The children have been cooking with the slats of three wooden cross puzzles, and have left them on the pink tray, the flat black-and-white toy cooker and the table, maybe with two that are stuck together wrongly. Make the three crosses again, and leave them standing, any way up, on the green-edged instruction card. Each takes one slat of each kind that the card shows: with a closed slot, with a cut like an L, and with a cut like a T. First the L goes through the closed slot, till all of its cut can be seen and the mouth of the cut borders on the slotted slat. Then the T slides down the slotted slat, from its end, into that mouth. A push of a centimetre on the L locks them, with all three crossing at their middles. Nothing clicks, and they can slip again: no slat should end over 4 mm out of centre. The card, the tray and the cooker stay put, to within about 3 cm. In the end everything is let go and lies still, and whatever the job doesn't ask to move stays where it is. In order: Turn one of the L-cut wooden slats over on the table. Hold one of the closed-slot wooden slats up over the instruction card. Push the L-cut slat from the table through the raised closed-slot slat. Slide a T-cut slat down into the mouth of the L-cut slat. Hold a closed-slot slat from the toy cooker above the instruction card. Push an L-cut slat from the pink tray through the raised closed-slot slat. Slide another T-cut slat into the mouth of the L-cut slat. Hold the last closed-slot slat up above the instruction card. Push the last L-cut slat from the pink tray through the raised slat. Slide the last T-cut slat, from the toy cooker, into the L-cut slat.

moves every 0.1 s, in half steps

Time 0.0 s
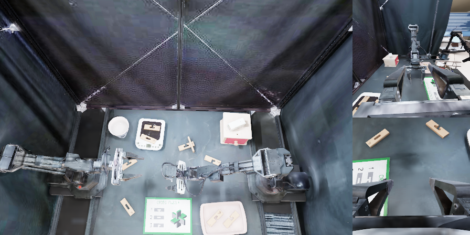C565 R483793298429571500493492401066 L461741303600493498498494400066

R528502511499502494484 L489520485504506509484
R556502523501504488484 L480540473507510516484
R574496536501506486491 L472556463510514521491
R551490528502506492500 L481540469507512516500
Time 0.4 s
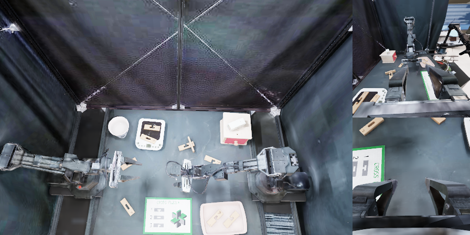C565 R493795301435576501491493401050 L458747299600502493493497400050

R551490528502506492500 L482540471507512516500
R561492531501506488500 L479544468510514519500
R576494536501508486500 L474550461512518521500
R553494529500506492500 L482536471509512514500
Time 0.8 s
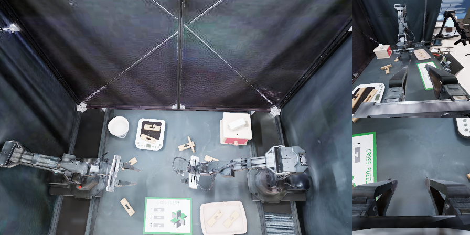C565 R503795306441581503487495401050 L455755294598513486485500401050

R553496527500506492500 L484536474509512514500
R563498529499508487500 L480540471510514517500
R574498536499510485500 L475546465512516521500
R553498527500506490500 L483532476509512514500
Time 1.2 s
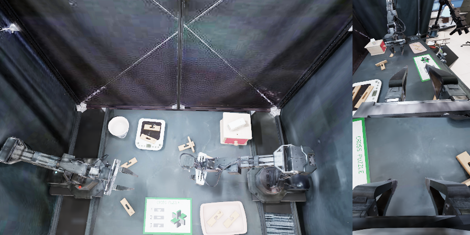C565 R514795310448585505482495402050 L451762290595524479478503403050

R555500527500506490500 L485530478509512514500
R563502529499508487500 L483534476510514517500
R576504536500512484500 L480540471513516522500
R553502527500510490500 L487528478509512514500
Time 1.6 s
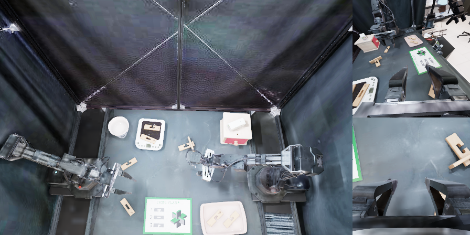C565 R525796314455589507478496403050 L448768286590536474470506405050

R556506525499510487500 L488526479511512515500
R565508528498512483500 L488526479512514517500
R578510535496514481500 L486530474514516520500
R556508525497510485500 L492514480509512512500
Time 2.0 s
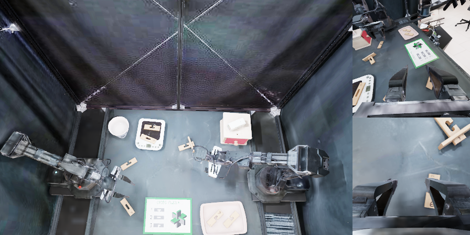C565 R536797319464593508471497404050 L445775283583547471463508408050

R556510525496512483500 L495516478509512514500
R564514527495512478500 L493520478512514517500
R567516530495514476500 L491520475512514519500
R567522528493514470500 L488524473515516524500
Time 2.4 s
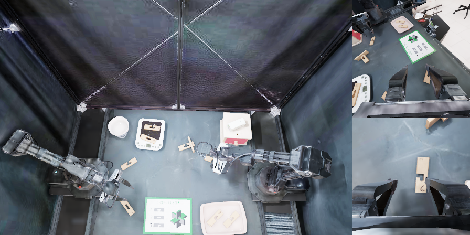C565 R546799323477597507464498407050 L442780280574559469455510411050

R566528526488512464500 L486530470520518529500
R551534520485508459500 L486534470524520530500
R533532518483506459500 L486532470524520530500
R512520509490502473500 L488530473521518532500
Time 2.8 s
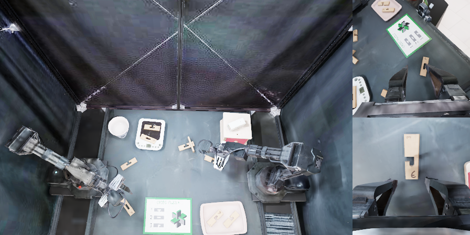C565 R555804325499600499460499409050 L439788275557577471443511419050

R503508507496500489500 L489530475521518532500
R497500505 L491528477523518532500
R497500505 L491526477523518532500
R497500505 L492526480523518532500
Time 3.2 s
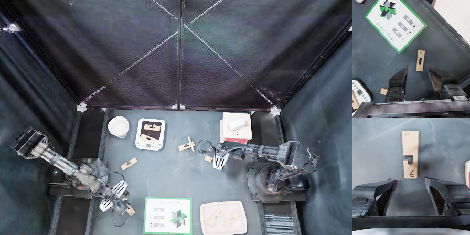C565 R555805325502600498460499409050 L436795273536591479433509426050

R497500505 L494522480522516530500
R497500505 L500510484514512520500
R497500505 L501508486514510518500
R495498505 L501508488513510515500
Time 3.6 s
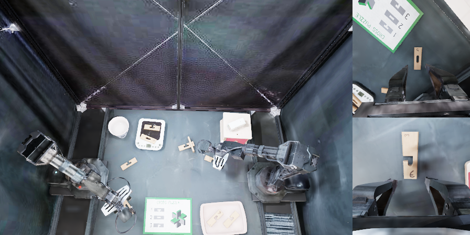C565 R555805325502600498460499408050 L434799271520597487427506432050

R497498503 L501508488514510518500
L504502491510508511500
L506502491509508512500
L506504491511508515500
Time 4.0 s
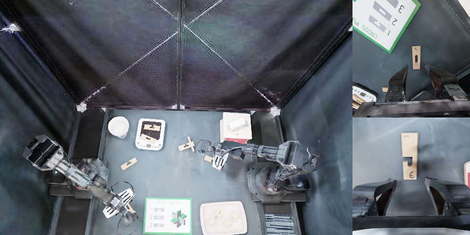C565 R555805326502600498460499408050 L433802271510599494424504435050

L504508493514508520500
L504502493509506512500
L504496493503504505500
L506490491
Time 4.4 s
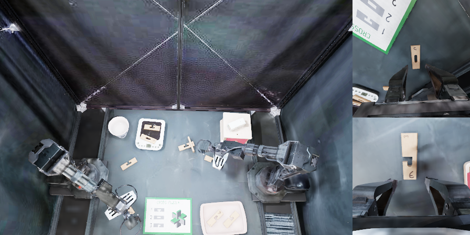C565 R555805326502600498460499409050 L433804271501600500422501437050

L508490492
L508490492
L508490492
L506490491
L506490493
L508490494
L508490494
L508490492
L506490491
L508490492
L508492494
L508492494
L508490494
L506490493
L508490494
L506490493
L508490494
L508490492
L508490494
L508490494
L508490494
L508490494
L508490494
L506492493
L503494495
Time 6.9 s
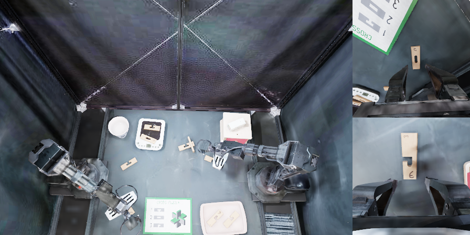C565 R555805326502600498460499409050 L434803270502600500422501437050

L503496497
L503496497
R502512499 L502514499
R503520497500502502500 L504528499500502498500
R506526493500504500500 L502536500
R510526492 L497536505
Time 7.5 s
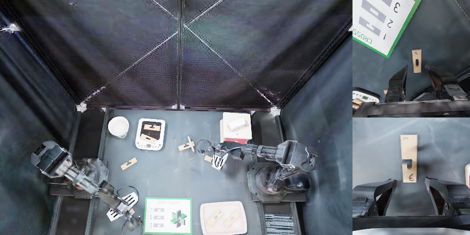C565 R554807326501600499459499409050 L435806269504600499422502438050

R510524492500502500500 L495532505
R510520492 L494528507502500500500
R510520494 L492526506
R508522494 L492524508
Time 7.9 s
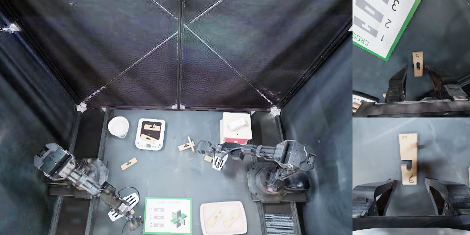C565 R555810326500600499458499409050 L436810269504600499421503438050

R508524494 L492524506
R508524494 L493522504
R508518494 L492518506
R508512494 L490512506
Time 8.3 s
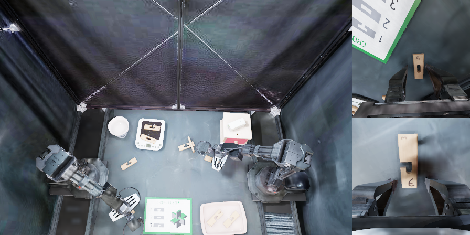C565 R555812326500600499458499409050 L436812269504600499421503438050

R508508494 L490508506
R508506494 L490506508
R508506494 L490506506
R508506494 L490506506
R508506494 L490506508
R508506494 L490506508
R508506494 L492506506
R508506494 L490506506
R508506494 L492506506
R508506494 L492506506
R508506494 L492506506
R508506494 L492506506
R508506494 L490506506
R508506494 L490506506
R508506494499500498460 L490506506502500500460
R508506494499502498460 L492506506502500500460
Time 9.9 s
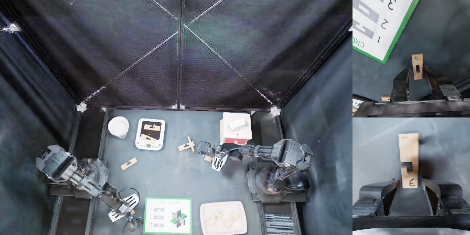C565 R555812326500600499458499409033 L436813268504600498421502439033

R509506496499500498462 L494504509502500500463
R507506496500500498472 L494504509502500500472
R507506496500500498472 L494504509503500503472
R507506496499500498472 L494504509503500503472
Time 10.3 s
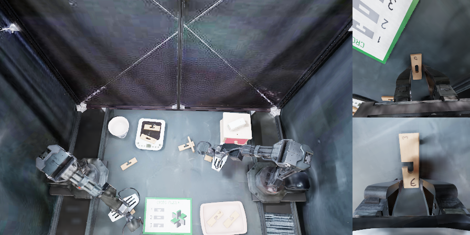C565 R555812326500600499458499409029 L436813268505600498421503439028

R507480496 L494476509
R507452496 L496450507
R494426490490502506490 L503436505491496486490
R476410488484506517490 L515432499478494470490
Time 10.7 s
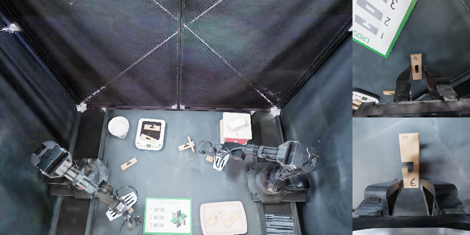C565 R555805323500600495458496409029 L435806269507600497421504439028

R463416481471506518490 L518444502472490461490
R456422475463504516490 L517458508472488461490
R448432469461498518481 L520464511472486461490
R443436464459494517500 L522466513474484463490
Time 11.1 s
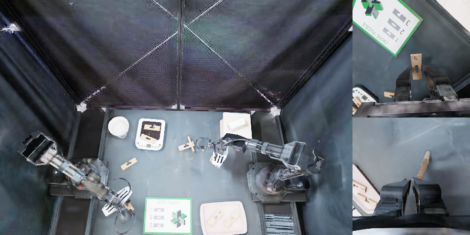C565 R549793318491596474459473413000 L437798270530594482427511433028

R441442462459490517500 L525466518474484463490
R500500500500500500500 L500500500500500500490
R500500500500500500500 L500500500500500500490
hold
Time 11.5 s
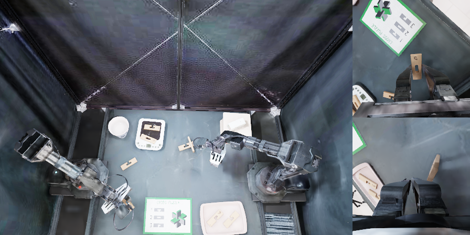C565 R546791316490594467460466415000 L438797271536591479429512430028

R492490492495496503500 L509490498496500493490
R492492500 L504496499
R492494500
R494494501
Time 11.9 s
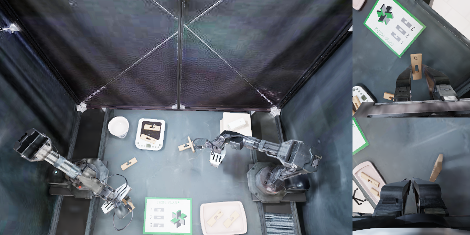C565 R546791315490593465461464415000 L439796271539589478430513430028

R494494501
R494494501 L501500502
R494494501 L500502502501498502490
R494494501 L498504501
R494494501
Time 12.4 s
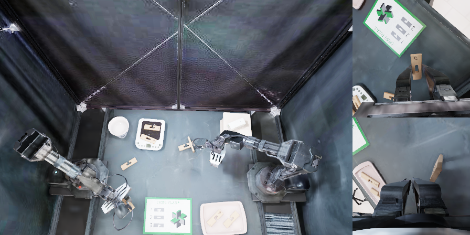C565 R545790315490593465462464415000 L438796271538590478430513430028

R496496501
R496496499
hold
hold
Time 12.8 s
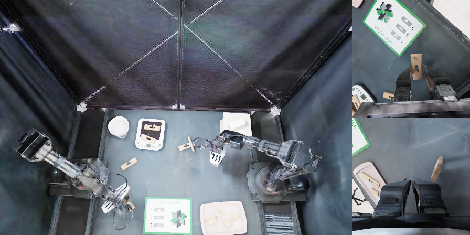C565 R545790316489593465462463415000 L438796271538590479430513430028

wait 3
R502502499
R506506501500502498500 L502496499
R508506500
R508506500
R508506500
R508506500
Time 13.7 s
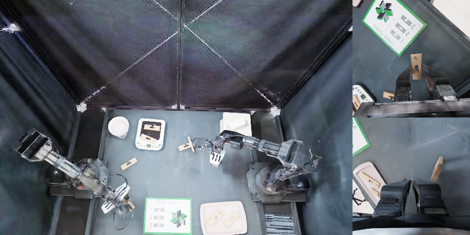C565 R545790315489593465462464415000 L438797271538590479430513430028

R508506500
R506504499
R504502501
hold
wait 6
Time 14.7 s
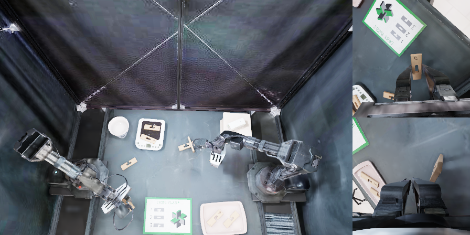C565 R546791315490593465462464415000 L438796271538590479430513430028

R499476496
R496452491
R495452495506486493540
R492462500513470487540
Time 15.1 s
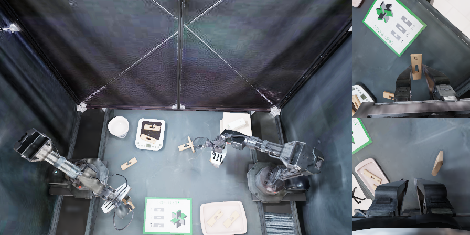C565 R546785315494594466463466413020 L438796271538590479430513430028

R492476500517460481540
R493484503517460479528
R494490507517460479515
R491492510517460479505
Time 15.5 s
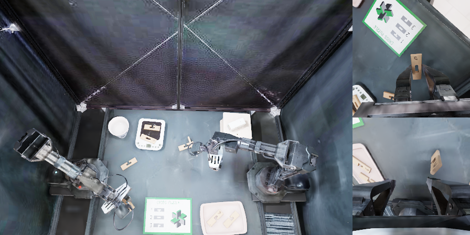C565 R546783316513596476481479404057 L438796271538590479430513430028

R491496512517458481500
R491498512517458481500
R491502514517458479500
R490504516517458479500
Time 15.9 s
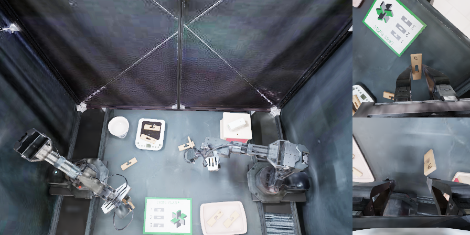C565 R546783318528595490503489401057 L438796271538590479430513430028

R490506516517458479500
R492506519517458479500
R492508519517458479500
R492512517517460479500
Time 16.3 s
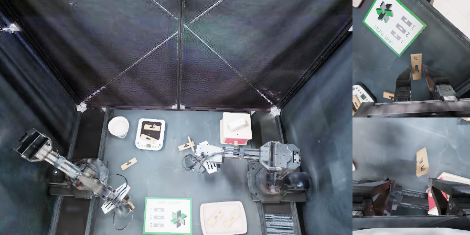C565 R546785321541591507526496404057 L438796271538590479430513430028

R494516519517460479500
R494518519517458479500
R494520519517458479500
R498522518517458479500
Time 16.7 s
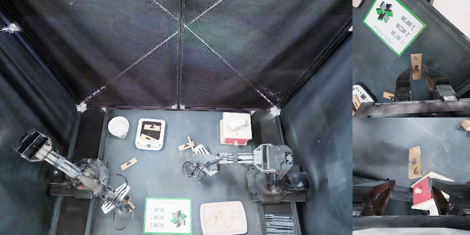C565 R546788325547585524545500411057 L438796271538590479430513430028

R502524517517460479500
R505524515515464481500
R503520513514470485500
R502516509511476488500
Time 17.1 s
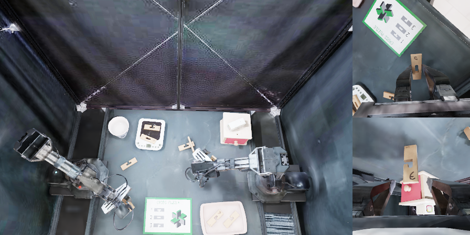C565 R546792328548577542564502423057 L438796271538590479430513430028

R504516507509480488500
R504516507509480488500
R504516507509480490500
R505514505507482489500
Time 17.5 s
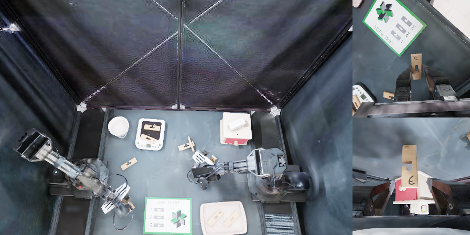C565 R547794329547573550571501430057 L438796271538590479430513430028

R503508503504488491500
R502504500503492495500
R500502500503494497500
hold
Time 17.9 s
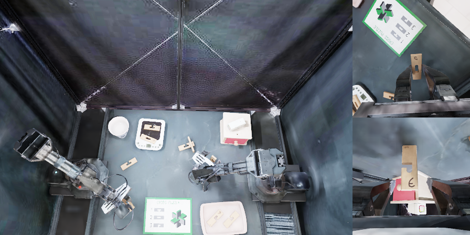C565 R547795330547571552573501432057 L438796271538590479430513430028

hold
hold
R500500498500498498460
R502500499500498498460
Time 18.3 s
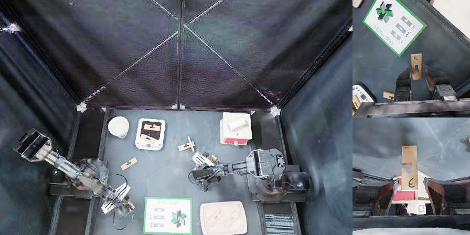C565 R547795330547571552574501433036 L438796271538590479430513430028

R502500500500498498460
R502500500500498498473
R502500500500500498474
R502500499500500498474
R500496498495504513490
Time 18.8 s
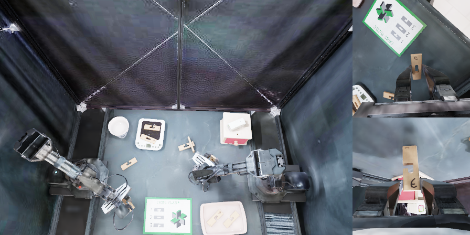C565 R547795330547571553574501433027 L438796271538590479430513430028

R499490498491508529490
R497486497489512540490
R496484499488516542490
R496486501488518542490
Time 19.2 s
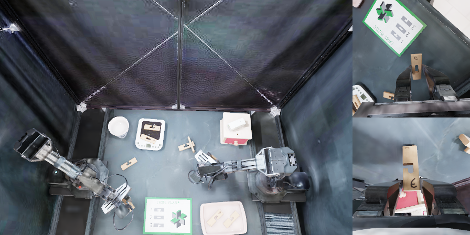C565 R546794328533583545569511429027 L438796271538590479430513430028

R496488499486518542490
R493490496486518542490
R493490496486518542490
R491494494486520542490
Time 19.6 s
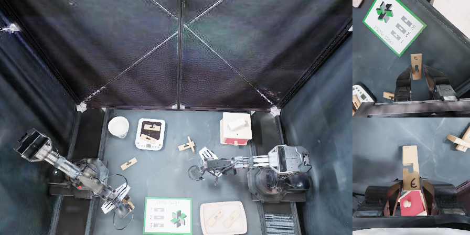C565 R545793327516592536558520421027 L438796271538590479430513430028

R489496493486520542490
R488500491487522540490
R486502491487522540490
R484504488485522540490
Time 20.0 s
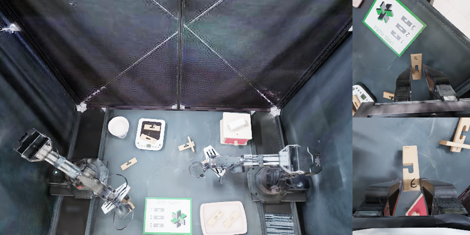C565 R543794325498596528543526414027 L438796271538590479430513430028

R484506488483524539490
R482508488483524539490
R480510487483526537490
R480514487481526537490
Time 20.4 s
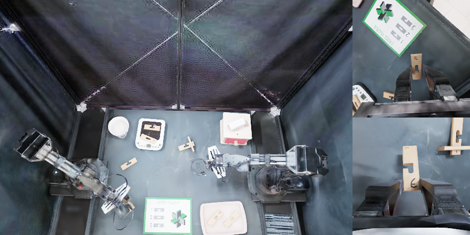C565 R541796322480596520526524407027 L438796271538590479430513430028

R480516487481528537490
R480520487480530534490
R479520485480528532490
R479524485480530532490
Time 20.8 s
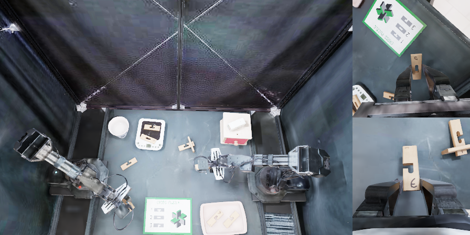C565 R538800318465593514507517402027 L438796271538590479430513430028

R479526485480532532490
R480530487481530530490
R482534488483524527490
R486528491487520522490
